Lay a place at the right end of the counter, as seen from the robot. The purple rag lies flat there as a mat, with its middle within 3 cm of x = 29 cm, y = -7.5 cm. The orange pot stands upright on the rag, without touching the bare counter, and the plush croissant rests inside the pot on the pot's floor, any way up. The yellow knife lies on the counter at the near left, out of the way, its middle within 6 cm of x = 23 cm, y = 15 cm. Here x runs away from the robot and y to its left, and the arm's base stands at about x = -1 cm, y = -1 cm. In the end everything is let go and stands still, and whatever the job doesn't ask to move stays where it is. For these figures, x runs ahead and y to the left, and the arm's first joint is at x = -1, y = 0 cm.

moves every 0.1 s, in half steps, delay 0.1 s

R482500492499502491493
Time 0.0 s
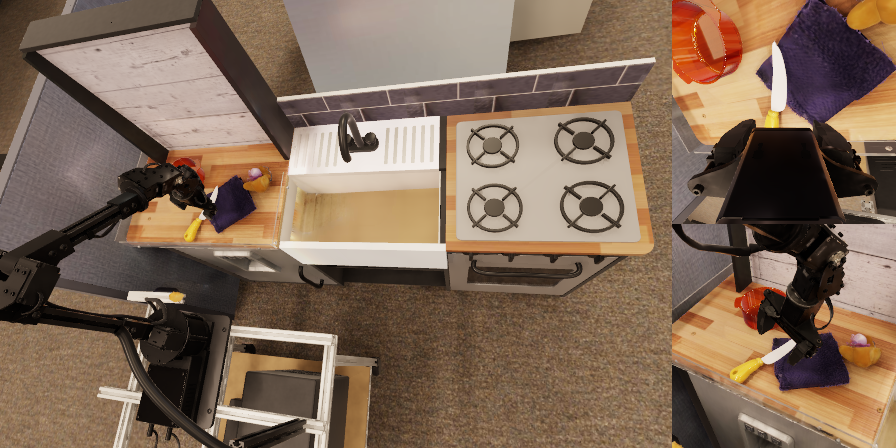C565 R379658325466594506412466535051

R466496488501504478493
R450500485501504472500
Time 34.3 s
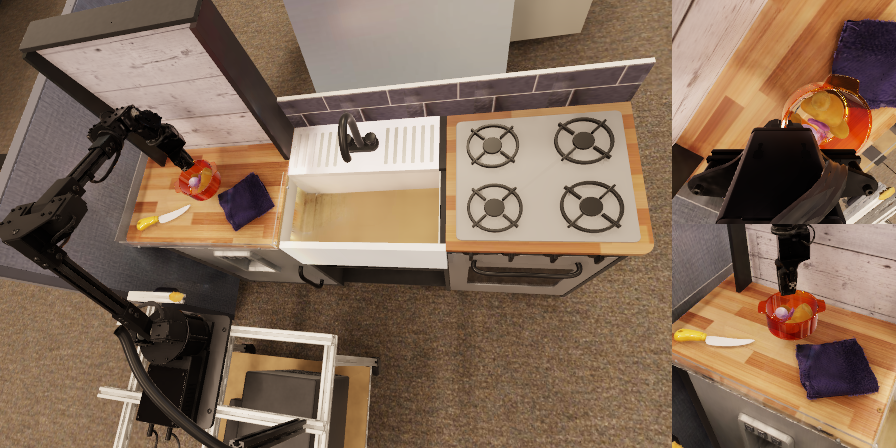C565 R372656350506600494443508582006

R568502468
R554502480501502498495
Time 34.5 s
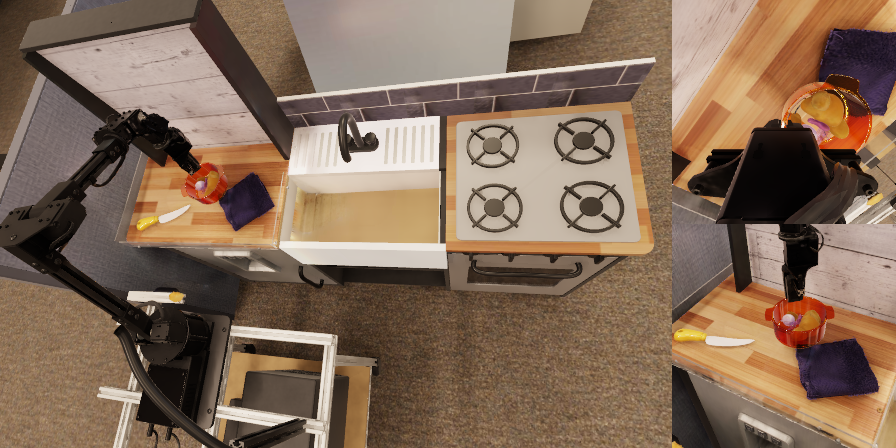C565 R376656347506600494442508581006

R548508484
R547514481
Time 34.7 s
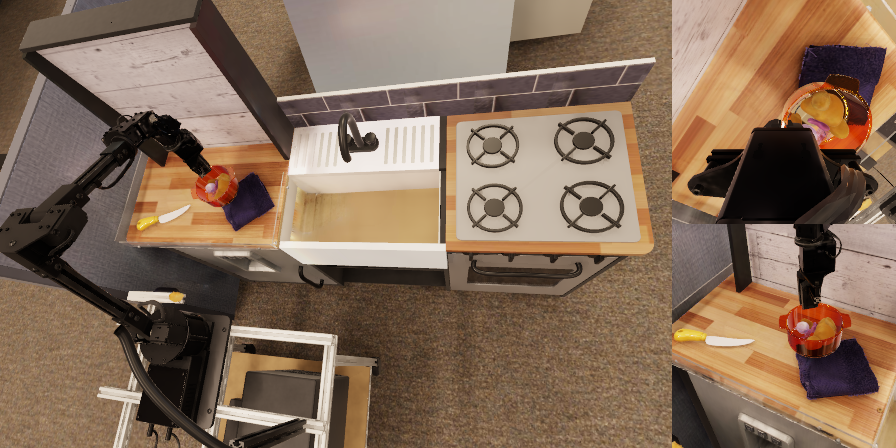C565 R382656345506600494444509582006

R544514480
R544512484
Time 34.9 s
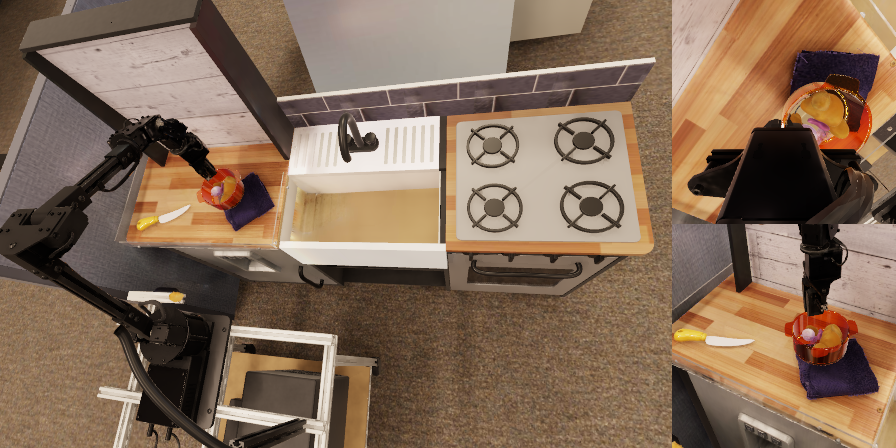C565 R386657343506600494443509582006

R533510488
R520514493
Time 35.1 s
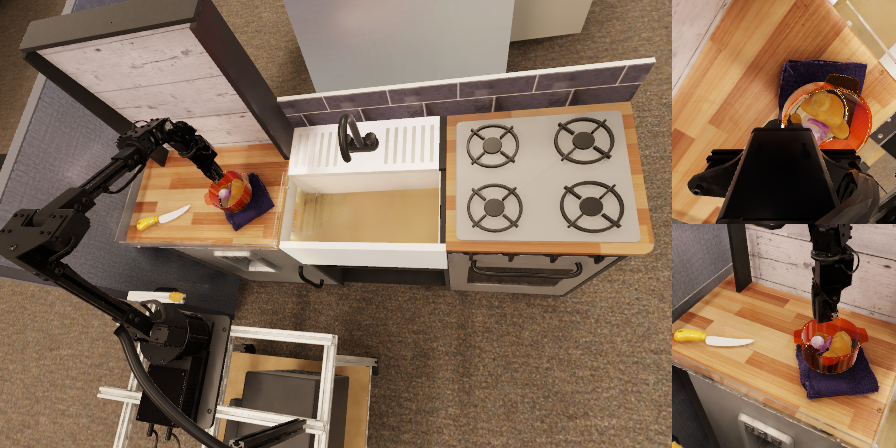C565 R389658342506600494443509582006

R511518496500498500495
R505522498
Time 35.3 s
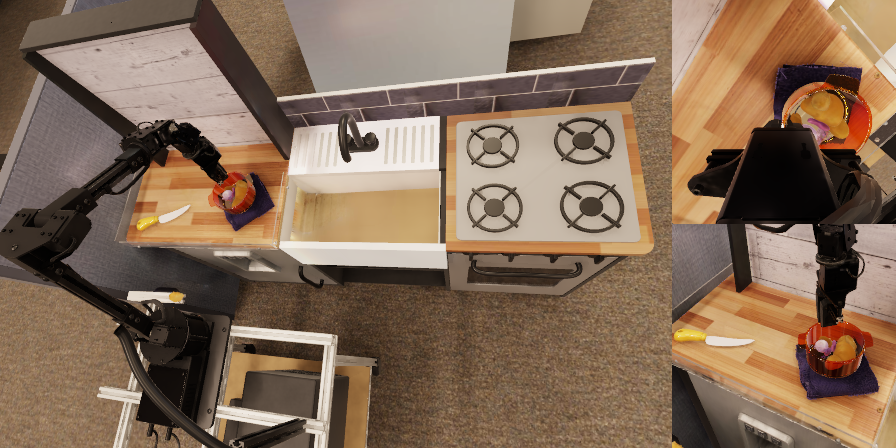C565 R391658341506600494444508582006

R505524498497500501495
R506524496
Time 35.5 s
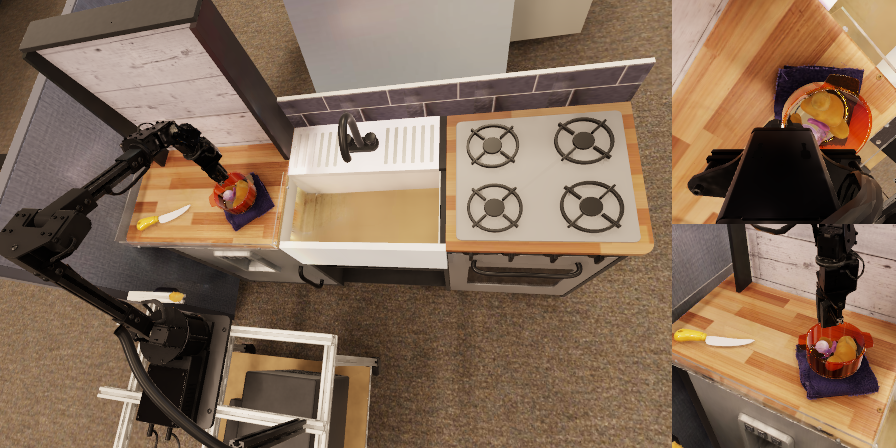C565 R391659342507600495443508582006

R506526496
R506524496
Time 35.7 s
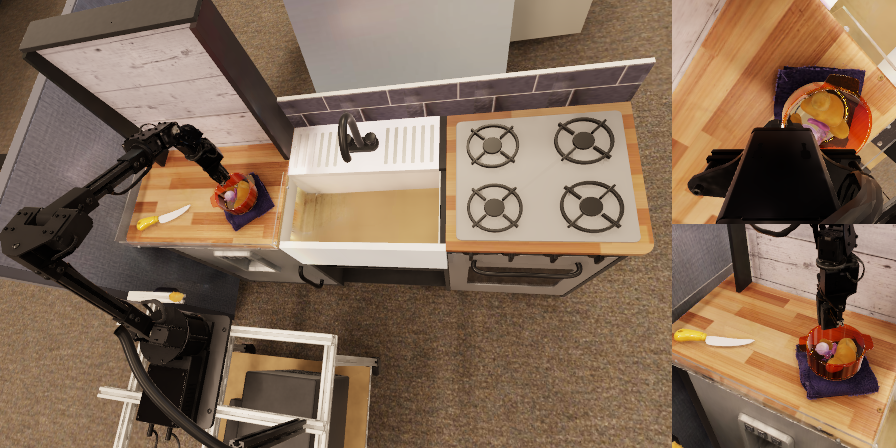C565 R391660342506600495443508582006

R503518497497500501514
R503514497497500501513
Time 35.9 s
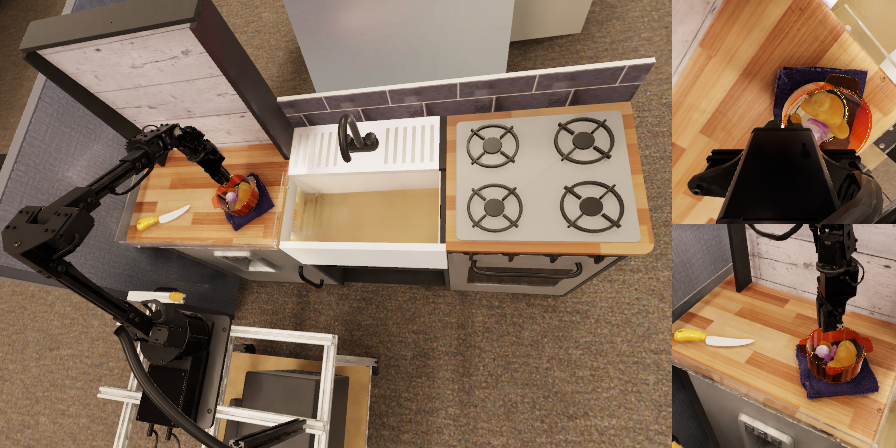C565 R391661341506600495443508582007

R505512498499500502509
R505512498
